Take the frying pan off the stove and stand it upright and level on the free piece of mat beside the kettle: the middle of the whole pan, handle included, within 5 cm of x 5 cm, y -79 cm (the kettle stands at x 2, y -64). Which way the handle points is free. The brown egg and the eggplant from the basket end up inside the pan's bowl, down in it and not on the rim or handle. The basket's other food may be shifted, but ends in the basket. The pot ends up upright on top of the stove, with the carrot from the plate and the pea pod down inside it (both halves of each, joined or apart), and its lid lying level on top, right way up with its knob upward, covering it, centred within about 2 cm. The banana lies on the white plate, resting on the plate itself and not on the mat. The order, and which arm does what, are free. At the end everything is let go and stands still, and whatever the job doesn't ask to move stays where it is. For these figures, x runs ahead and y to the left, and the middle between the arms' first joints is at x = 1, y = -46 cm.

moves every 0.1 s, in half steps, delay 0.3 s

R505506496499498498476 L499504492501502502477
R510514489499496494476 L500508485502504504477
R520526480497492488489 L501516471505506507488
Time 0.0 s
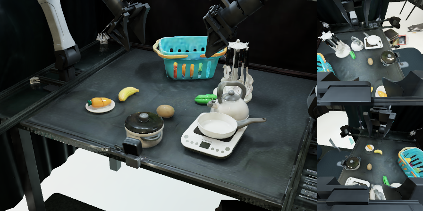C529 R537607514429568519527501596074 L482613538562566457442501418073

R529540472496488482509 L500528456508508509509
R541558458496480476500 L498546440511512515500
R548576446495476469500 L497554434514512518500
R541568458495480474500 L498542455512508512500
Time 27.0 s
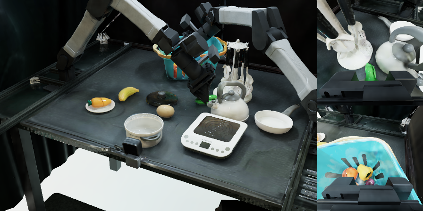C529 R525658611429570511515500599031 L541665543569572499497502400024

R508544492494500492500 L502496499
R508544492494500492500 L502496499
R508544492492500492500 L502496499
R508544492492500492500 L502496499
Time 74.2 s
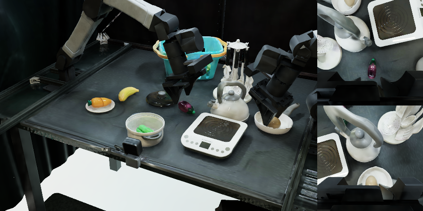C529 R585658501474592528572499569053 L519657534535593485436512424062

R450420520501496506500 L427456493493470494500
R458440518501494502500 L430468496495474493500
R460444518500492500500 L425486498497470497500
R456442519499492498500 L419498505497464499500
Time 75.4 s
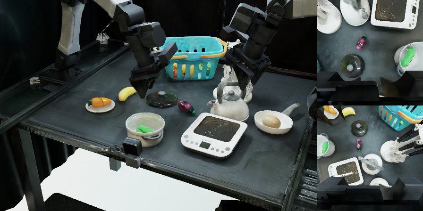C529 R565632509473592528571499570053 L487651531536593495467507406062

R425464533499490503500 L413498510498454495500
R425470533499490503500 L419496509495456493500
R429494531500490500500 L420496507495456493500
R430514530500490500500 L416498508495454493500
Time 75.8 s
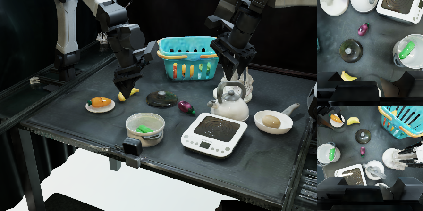C529 R555626513473592527570499571053 L473650530537593501485507401062

R432526530501492502500 L420500507495456493500
R438540527501492502500 L422500506494454492500
R446542526502492504500 L426500506494456492500
R458540523501492502500 L435500507494460492500
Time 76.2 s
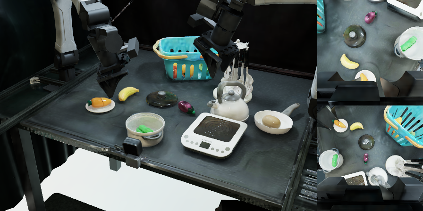C529 R543627518473593526568499573053 L459649529537593508503507400062

R472544516499492498500 L449502507494464492500
R480548513498494495500 L458502510496468491500
R487546510497494493500 L464502512497472493500
R490542511498494495500 L468502512497476493500
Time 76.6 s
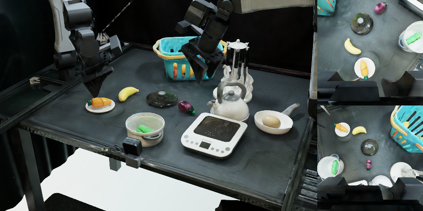C529 R535633521470591527567500574053 L447648528537592513518507402062

R495530509498494495500 L481502511497482493500
R497526508498494495500 L483502512498486495500
R495526509498496496500 L484502514498488496500
R493528510 L482502514500490496500
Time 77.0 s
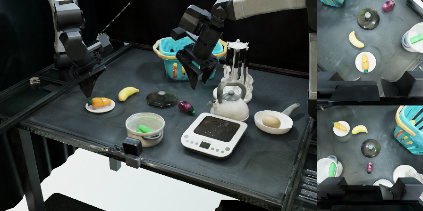C529 R531639522470592526566501575053 L441648527537591516531504405062

R495530509498496495500 L480502513498490496500
R497532508498496495500 L481502512498490496500
R496528506498496495500 L484502514498492496500
R501522506498496495500 L489502514500494496500
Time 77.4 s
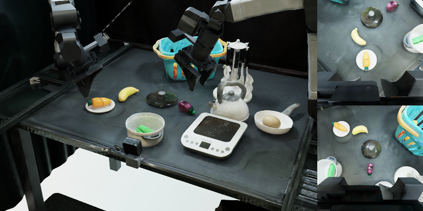C529 R530640523469591526566501575053 L439648527537591518536503407062

R502518505498496495500 L494502516
R502514505498496496500 L496502515
R501514506498496496500 L498502516
R502514504498494496500 L498502516
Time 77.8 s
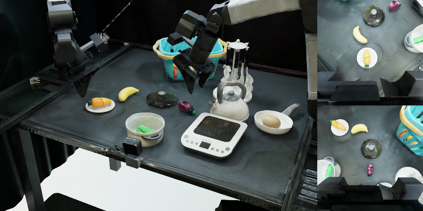C529 R529643523470592526566500575053 L436648526537591518539502408062

R502512504 L497502514
R501508502 L500502509
L500502504
hold
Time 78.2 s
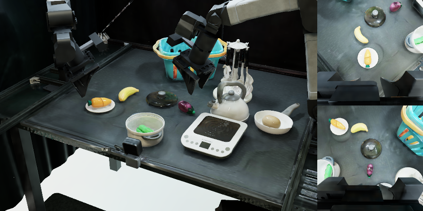C529 R529644524470592525565500576053 L436648527538591519540502409062

hold
hold
hold
R495506504500504500505 L508504503
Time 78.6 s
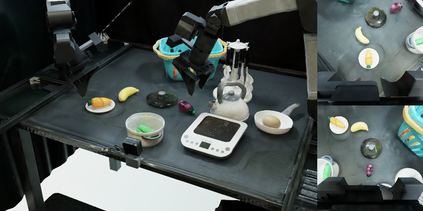C529 R529644524471592525564500577053 L436648528538590519540502409062

R490514507500506500505 L515508509
R481528512500510500500 L530516518
R474534516500514500500 L545520522501500502500
R469544520500520500500 L559526531501500502500
R467542523501522502500 L558528533
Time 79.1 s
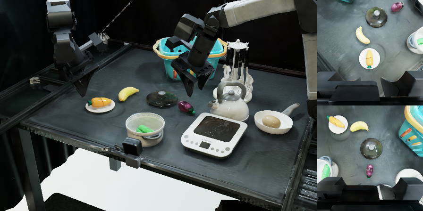C529 R528646525471592525564500577058 L436649529538590519540502409062

R466530526504522505500 L549526531505504502500
R471518524505518507500 L535528524505506502500
R472510521506516508500 L527528517505504502500
R477508517505512507500 L520530515505504502500
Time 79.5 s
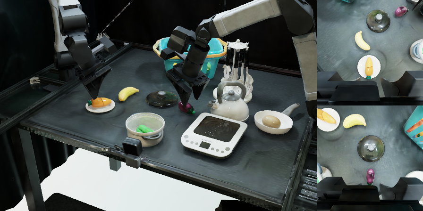C529 R525657526475594524568499573058 L445654533538591519544500410062

R484508514504512505500 L519528514505504502500
R488502512503510503500 L514522511506502504500
R491502510503508503500 L511520510506502504500
R493504510503508503500 L508524508506502504500
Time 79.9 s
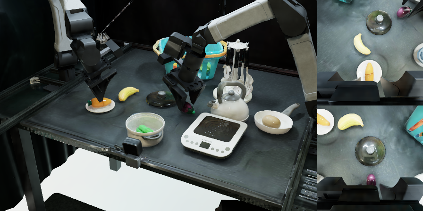C529 R522661528475593526571500570058 L448657535538591518543500410062

R493508510503508503500 L505528507506502504500
R499512507503508501500 L506532508506502504500
R502516505502506499500 L505532507506500504500
R504512505502506499500 L506526508506500504500
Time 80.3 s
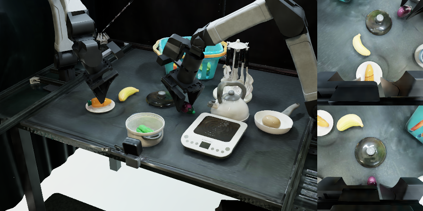C529 R521662529474593527572500569058 L449659535539590518542500409062

R502506505502506499500 L506518508506500504500
R500502504502506499500 L505514507506500504500
R500500504502506499500 L507514506506500504500
R500500504502506499500 L507514506506500504500
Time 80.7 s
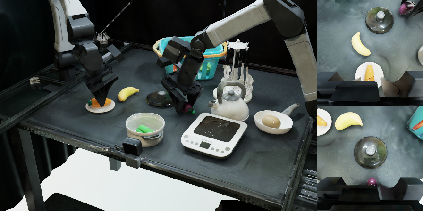C529 R521664529474593527572501569058 L449661535539590518542500409062

R498496505503506501500 L507512506506500504500
R498496505503506501500 L505508502
R497496503 L504504498
R499496503 L503500497
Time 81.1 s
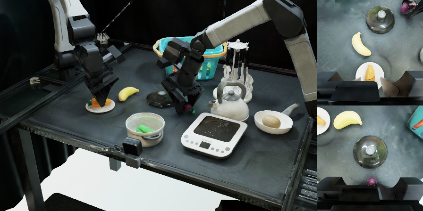C529 R521665529474593527573500569058 L449662536538590519542502409062

R498496501 L503498497
L503498497
L502498495
R497496499 L500498496
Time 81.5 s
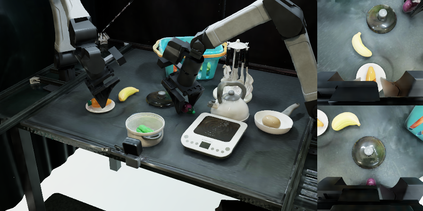C529 R521665529475592528574500567058 L450663537537591521542504409062

R497496499 L500498496
L500496496
L500496496
L500496496
L500496496
L500498496
L500498496
R497496499
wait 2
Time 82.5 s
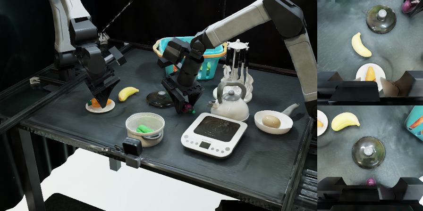C529 R521665529475592529575500567058 L450663536537590521542503409062

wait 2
R498498501500500500460 L500500500498500501460
R498498501500500500460 L498500501498500501460
R498498501500500500460 L498500501498500501460
R498500501500500500475 L500500500500500500470
R498500501500500500477 L500500500500500500471
R500502500500500500477 L501500502500500500471
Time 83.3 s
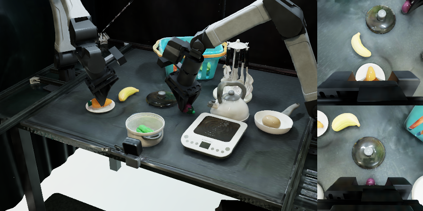C529 R521664530475592529575500567026 L450663536537591520542503409031

R500502500500500500477
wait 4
R491484504502500504490 L505484491497500497490
R479466507503500507490 L511470480494500496490
R481452506503500507490 L513456479494502496490
R486448504502500505490 L511448484494502496490
R501438497 L514450483497510497490
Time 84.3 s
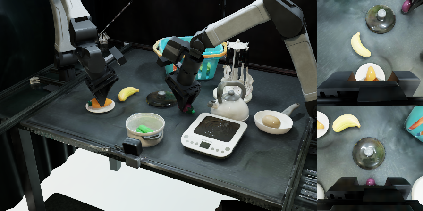C529 R520663530474592529575500567024 L450663536537591520542503409030

R506422493 L520448476497518497490
R508402488503498507490 L527454466497526497490
R508384483505498511490 L526464469502532499490
R502392484506498513490 L517480479505528502490
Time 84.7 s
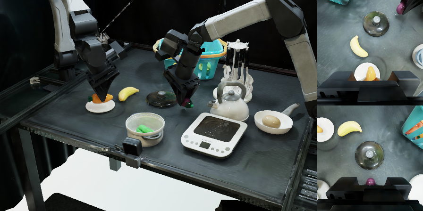C529 R520658530476593528575499567024 L452656533538591517540501408030

R505396481506498513490 L518488477508530503490
R514400477504500509490 L521490473508532503490
R522398475503500507490 L525486467505534502490
R531398471503500512490 L527484466505536502490
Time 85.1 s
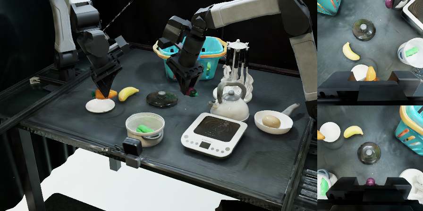C529 R523646528476593528574498567024 L456650527542590510528498404030

R544404470504500514490 L527486466505536502490
R555414467502498510490 L527488466505538502490
R542440475503500507490 L518494477505528502490
R552468473 L518494477505528502490
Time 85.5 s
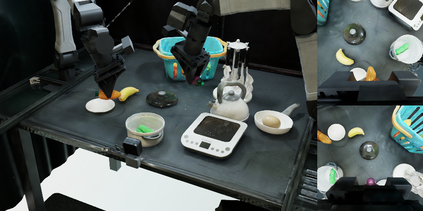C529 R527634524477593527573498568024 L460648522542590505513499401030

R568486470501500502490 L521494473505528502490
R590492465 L525490467505532502490
R569488474500498500490 L520494476505526502490
R571494473 L521492473505528502490
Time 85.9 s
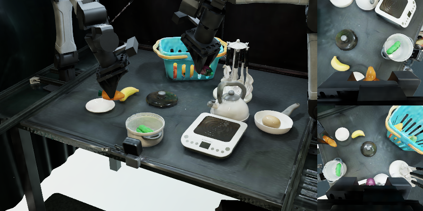C529 R534626520474592528573500569024 L463646518542591500499500400030

R579508470 L523492468504530500490
R592514466 L528490464503532501490
R568506475 L519494474503526503490
R566508476 L521496473503526503490
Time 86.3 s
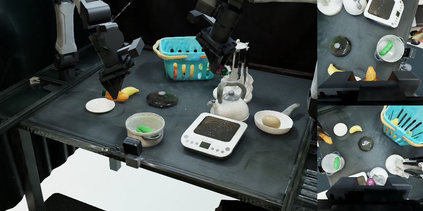C529 R543624517473592528573500569024 L466645514542591496488501401030

R576518473500498500490 L524496470505528502490
R591522469 L526496465505532502490
R567514477 L518500477505526502490
R566520480 L516502478505528502490
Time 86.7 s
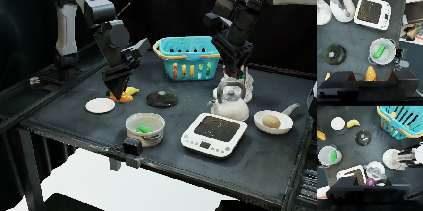C529 R556625512473592528572500569024 L471642508541591489474500404030

R574534479 L521504473505530502490
R588542477501498497490 L528504464505532502490
R564530483 L518508477505526502490
R557542490 L518512477505526502490
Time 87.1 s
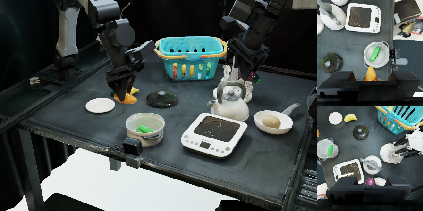C529 R567627509472592528572500570024 L475641503540590484461501408030

R559560494500496496490 L520514471503530503490
R568574496500496496490 L528516464503532501490
R548552499 L518516477505526502490
R538556503499494498490 L517520475505526502490
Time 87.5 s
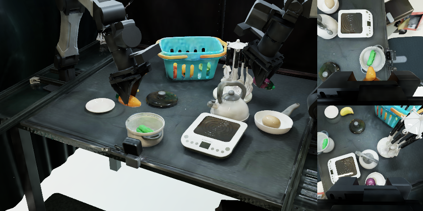C529 R577632506472592528571501570024 L479641499537590479450501414030

R534570507497494499490 L522522471505530502490
R544584505497492497490 L526526465503532501490
R532562499496490495490 L517526479505526502490
R523550497497490497490 L512536482505524502490
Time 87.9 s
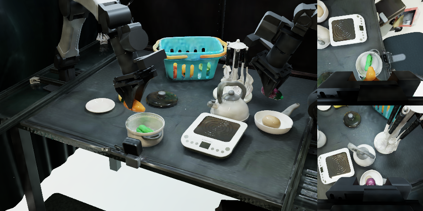C529 R584640507472591529572500570024 L483642493534590475439501421030

R513546501497492499490 L512540477503522503490
R517548499497494499490 L513546475503520501490
R515536495498494496490 L510536483503516501490
R513530494497494499490 L505534491503510501490
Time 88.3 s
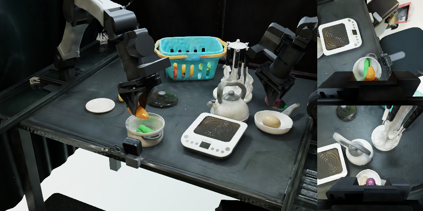C529 R588648509472592528571500570024 L485645490531591472431501428030

R510528498 L502530495503506501490
R512530497 L498534496
R511528495 L495542502506502504490
R511524495 L492544506507502506490
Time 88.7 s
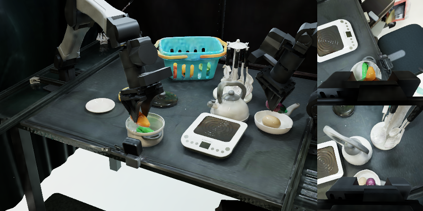C529 R589652509472592529571499571024 L487649487529591469425501433030

R509526496 L487552510510502507490
R509528496 L486554508510502507490
R511530495 L486554508510502507490
R511524495 L486548508510502507490
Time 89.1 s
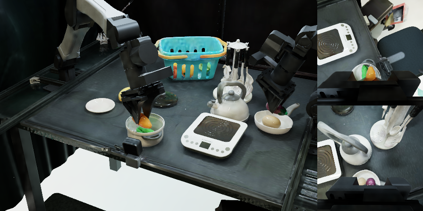C529 R589654510472592528571500571024 L488650485530589466425501434030

R511520495 L484544509510502507490
R508516494 L486542508510502507490
R508516494 L486540508510502507490
R508516494 L486538508510502507490
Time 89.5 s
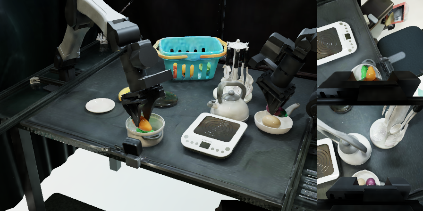C529 R590656510472592528570500571024 L488652485530589467425501434030

R508516494 L486538508509502505490
R507512495 L486534508509502505490
R503506497 L492522506505502502490
L496506502
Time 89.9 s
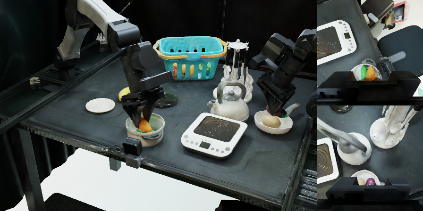C529 R590657510472592528570500571024 L488653485530590468425501434030

hold
L501494497
L501494497
L501494497
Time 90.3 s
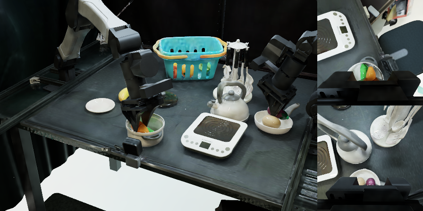C529 R591658509472592527569500572024 L487657487527592470425501434030

L499496498
L499496498
L499496498
L497496499
L497496499
L497496499
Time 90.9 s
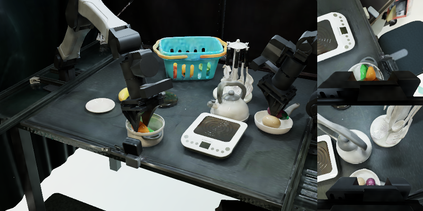C529 R591658509472592527569500572024 L487657487528591470425501434030

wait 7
R500500500500500500519 L500496500500500500515
R498500501500500500519 L501496502500500500515
R500500500500500500518 L500496500500500500514
hold
L502496499
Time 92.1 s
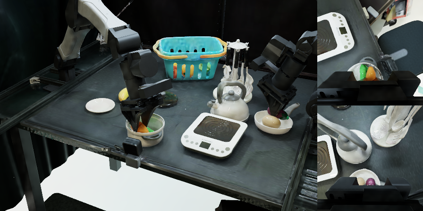C529 R591658509472592527569500572034 L487657486528591470424501435038

L502496499
L502496499
L504496498
R492484501503500503500 L509478492495500498500
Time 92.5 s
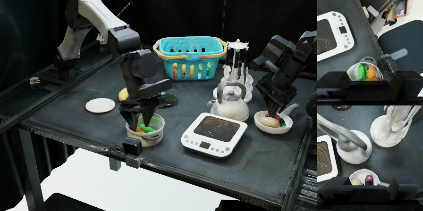C529 R591658509472592527569500572043 L486657487527592470424501435043

R483466505505500507500 L515460485491500495500
R481454502503500507500 L518446486490500493500
R478442499503500507500 L520438491492498492500
R463438495503502507500 L516438511496504495500
R451438489503506507500 L517434523494510496500
R434450483502512505500 L511442545494522496500
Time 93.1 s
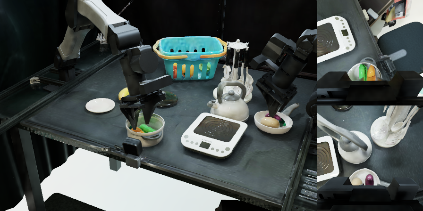C529 R590656509471592527569501572043 L487653486528591470424501435043

R421464480502518504500 L509446566491528495500
R438474488502518504500 L509464560494524496500
R432474488503520507500 L501484563497528499500
R420470487504520509500 L494500566500534500500
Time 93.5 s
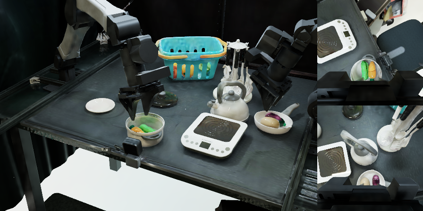C529 R583649505470592525567501574043 L486647490526591468420502440043

R414468483504518509500 L490504572502534504500
R410470483504520509500 L494498577500536500500
R406470480504520509500 L495496579497538499500
R411472482504518509500 L494498570497536499500
